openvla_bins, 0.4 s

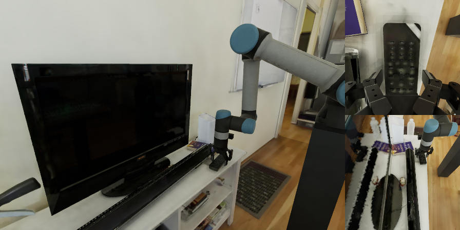R 268 268 965, 0 96 29, 80 17 -58, 68. Camera 868, 0 -96 -29

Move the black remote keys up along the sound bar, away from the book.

128 128 128 128 128 128 191
